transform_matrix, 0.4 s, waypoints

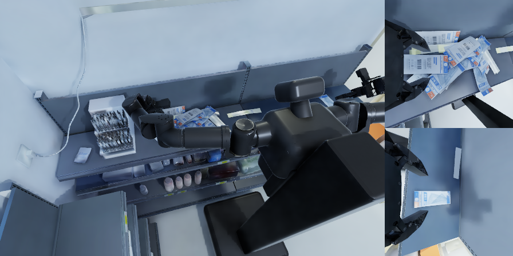R 325 -678 102, 49 3 -87, 4 -100 0, 103. L 417 504 64, 5 -36 -93, -97 20 -13, 86. Camera -367 512 1027, 59 -14 -80, -23 -97 0
right matrix: 0.873 0.045 0.485 0.325 0.037 -0.999 0.025 -0.678 0.486 -0.004 -0.874 0.102; gripper: 0.103
left matrix: -0.230 -0.972 0.052 0.417 -0.911 0.196 -0.364 0.504 0.343 -0.131 -0.930 0.064; gripper: 0.086

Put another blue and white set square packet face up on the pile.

right matrix: 0.874 0.045 0.485 0.325 0.037 -0.999 0.026 -0.678 0.485 -0.004 -0.874 0.102
left matrix: -0.231 -0.969 0.087 0.423 -0.917 0.187 -0.353 0.503 0.326 -0.161 -0.932 0.025
